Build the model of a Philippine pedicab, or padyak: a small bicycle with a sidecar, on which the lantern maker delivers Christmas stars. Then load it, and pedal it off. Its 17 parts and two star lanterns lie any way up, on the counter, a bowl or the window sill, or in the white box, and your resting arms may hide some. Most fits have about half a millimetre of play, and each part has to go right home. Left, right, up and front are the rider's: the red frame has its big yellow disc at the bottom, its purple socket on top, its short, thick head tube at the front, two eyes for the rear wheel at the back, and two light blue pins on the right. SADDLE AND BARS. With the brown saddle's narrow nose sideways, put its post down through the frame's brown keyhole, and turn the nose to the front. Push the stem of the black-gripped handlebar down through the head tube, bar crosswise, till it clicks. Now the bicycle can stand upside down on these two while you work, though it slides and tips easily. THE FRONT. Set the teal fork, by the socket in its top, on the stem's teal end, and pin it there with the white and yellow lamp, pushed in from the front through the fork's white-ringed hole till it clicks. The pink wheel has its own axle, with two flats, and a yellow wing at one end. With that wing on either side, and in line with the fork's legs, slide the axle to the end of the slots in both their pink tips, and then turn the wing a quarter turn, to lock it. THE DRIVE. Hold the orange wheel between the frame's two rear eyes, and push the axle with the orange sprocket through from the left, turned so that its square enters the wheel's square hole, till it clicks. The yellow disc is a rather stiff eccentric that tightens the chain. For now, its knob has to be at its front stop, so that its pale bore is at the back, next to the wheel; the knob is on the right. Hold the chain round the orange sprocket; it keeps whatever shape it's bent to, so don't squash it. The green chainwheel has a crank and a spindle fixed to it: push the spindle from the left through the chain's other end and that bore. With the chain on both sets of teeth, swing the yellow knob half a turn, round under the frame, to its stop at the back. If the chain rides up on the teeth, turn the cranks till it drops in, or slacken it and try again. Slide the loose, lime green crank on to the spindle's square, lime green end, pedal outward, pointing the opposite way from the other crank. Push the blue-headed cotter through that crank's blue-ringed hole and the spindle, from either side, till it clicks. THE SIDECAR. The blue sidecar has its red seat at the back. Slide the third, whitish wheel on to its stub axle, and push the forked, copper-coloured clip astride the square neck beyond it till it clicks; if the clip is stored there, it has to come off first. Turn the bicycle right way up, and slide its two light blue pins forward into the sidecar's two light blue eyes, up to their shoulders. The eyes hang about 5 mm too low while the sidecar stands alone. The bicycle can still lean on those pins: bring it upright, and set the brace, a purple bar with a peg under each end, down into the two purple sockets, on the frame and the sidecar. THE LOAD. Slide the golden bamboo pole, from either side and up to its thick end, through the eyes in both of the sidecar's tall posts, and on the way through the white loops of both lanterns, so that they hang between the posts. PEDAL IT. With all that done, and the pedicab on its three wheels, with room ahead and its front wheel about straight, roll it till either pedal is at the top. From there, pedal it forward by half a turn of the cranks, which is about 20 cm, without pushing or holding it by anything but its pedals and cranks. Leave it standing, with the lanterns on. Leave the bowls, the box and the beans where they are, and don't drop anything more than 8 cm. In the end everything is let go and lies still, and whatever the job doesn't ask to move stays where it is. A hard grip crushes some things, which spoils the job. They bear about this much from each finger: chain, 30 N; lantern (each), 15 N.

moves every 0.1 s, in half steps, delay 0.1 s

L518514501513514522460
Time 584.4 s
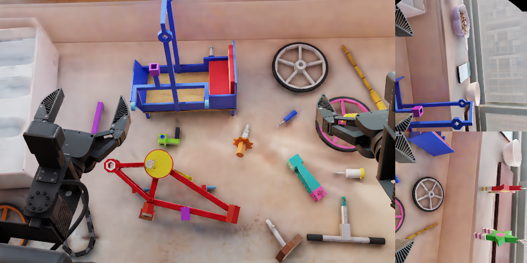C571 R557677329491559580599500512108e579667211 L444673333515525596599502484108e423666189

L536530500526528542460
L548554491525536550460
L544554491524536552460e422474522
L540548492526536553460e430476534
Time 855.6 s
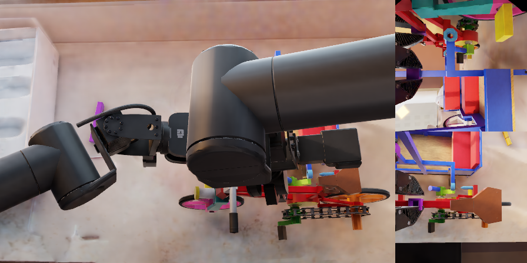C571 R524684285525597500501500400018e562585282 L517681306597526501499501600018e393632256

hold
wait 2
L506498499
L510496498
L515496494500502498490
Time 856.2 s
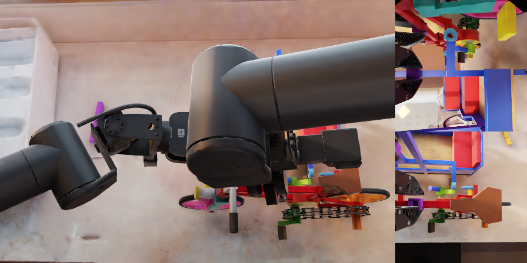C571 R524684285525597500501500400018e562585282 L518680306597526501499501600018e393632257

L509498495
L502502498
L498506500
L500506498
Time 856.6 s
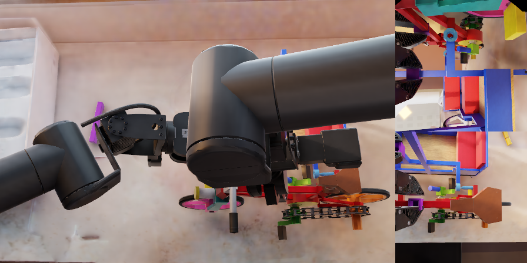C571 R524684285525597500501500400018e562585282 L519680306597525500500500600018e394632257

L500504498
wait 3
L500504498
L504504499
L508502499
L510500500
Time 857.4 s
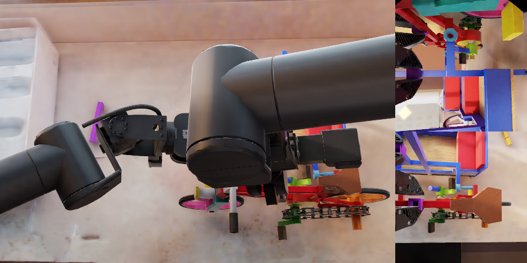C571 R524684285525597500501500400018e562585282 L520680306597525500500500600018e394633257

L510502500
L512502500
L514500500
L512500500
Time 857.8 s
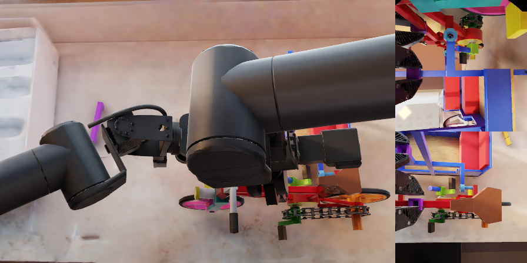C571 R524684285525597500501500400018e562585282 L522680306597525500500500600018e396633258

L512500500
L514500500
L512500500
L512500500
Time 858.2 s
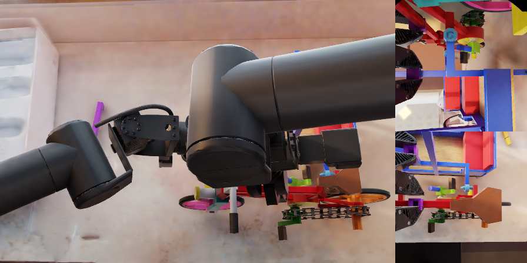C571 R524684285525597500501499400018e562585282 L525680306597525500500500600018e397634259

L514500500
L512500500
L506500499
L502500500
